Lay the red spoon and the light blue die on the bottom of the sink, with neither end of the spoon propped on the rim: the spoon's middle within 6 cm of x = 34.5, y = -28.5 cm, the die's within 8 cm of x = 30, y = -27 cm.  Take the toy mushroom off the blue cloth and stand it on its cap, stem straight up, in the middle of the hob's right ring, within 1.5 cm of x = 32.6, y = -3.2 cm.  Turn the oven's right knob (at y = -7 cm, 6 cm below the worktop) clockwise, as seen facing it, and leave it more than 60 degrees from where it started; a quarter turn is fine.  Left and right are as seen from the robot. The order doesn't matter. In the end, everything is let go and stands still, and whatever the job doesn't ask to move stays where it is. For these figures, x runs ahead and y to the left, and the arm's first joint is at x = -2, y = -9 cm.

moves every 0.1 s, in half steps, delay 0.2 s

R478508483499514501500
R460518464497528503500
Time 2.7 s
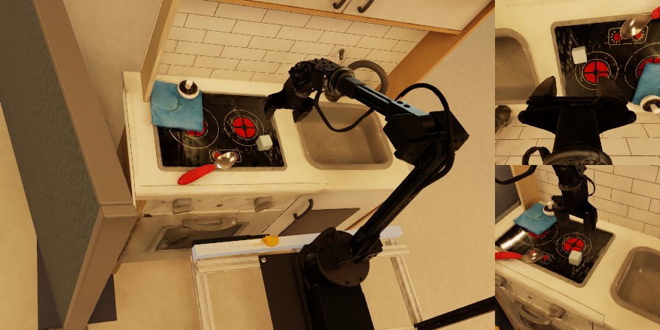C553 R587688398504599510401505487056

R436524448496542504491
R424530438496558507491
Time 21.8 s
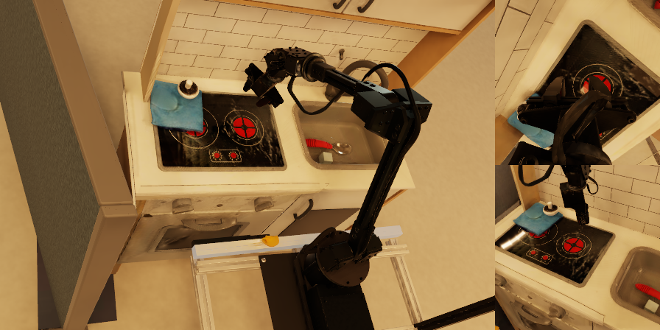C553 R574696413496598521580516442034

R381498501508422483500
R370502502506426481500
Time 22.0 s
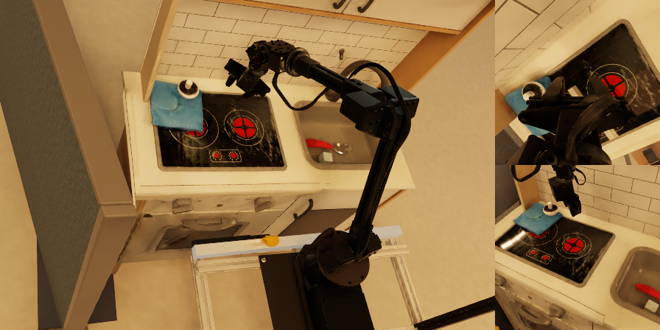C553 R564696414494597523594513468034

R406516497505440486500
R447528490502454489500
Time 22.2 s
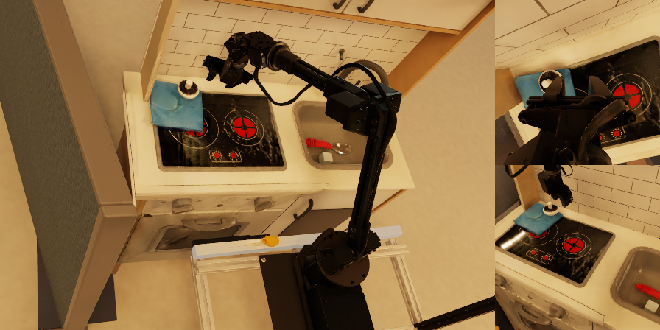C553 R553695416494597525600508494034

R478518491501476493500
R493506496501494496500
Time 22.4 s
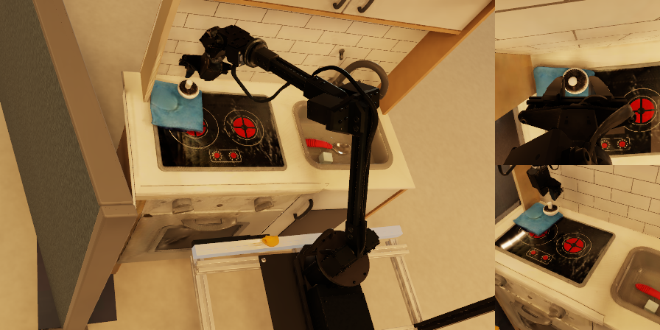C553 R543698414493597524598502519034

hold
R497496497
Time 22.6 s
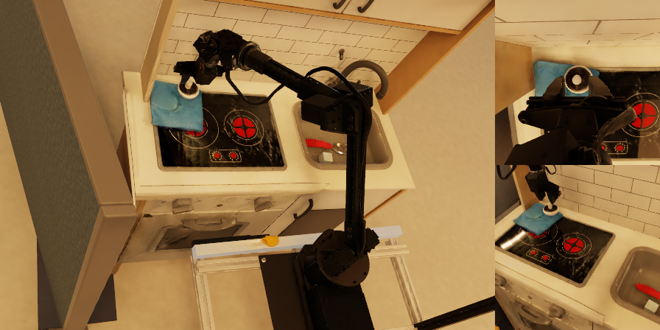C553 R543699414494597524598501520034

R500498497
R497498497
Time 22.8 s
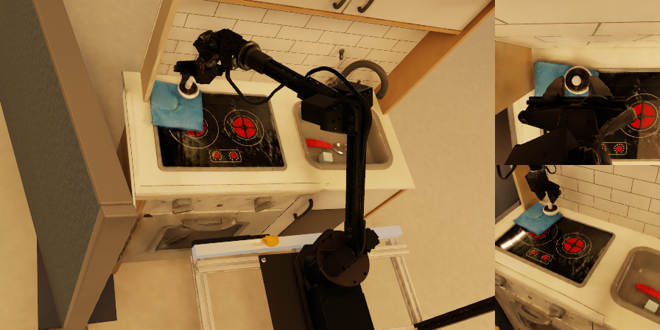C553 R543698415494597524598501520034

R498500496
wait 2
R497514500
R493530505
R493532502
R497528500
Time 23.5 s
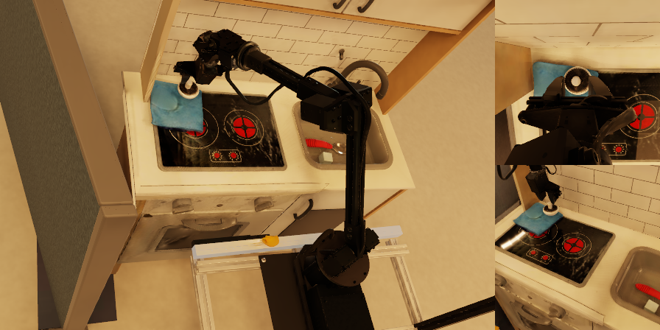C553 R543700415494597524598501521034

R497514500500500500466
R497504497500500500466
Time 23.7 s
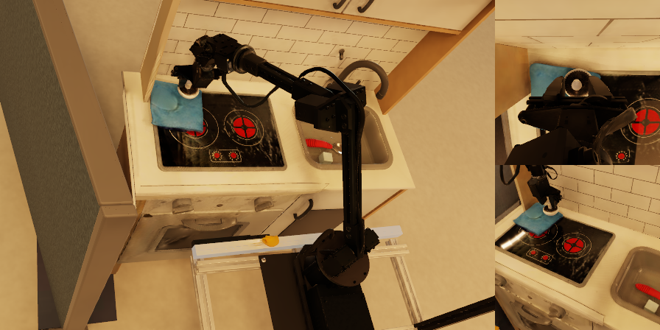C553 R543703415494597524598500521034

R497500497500500500480
R496498499500500500488
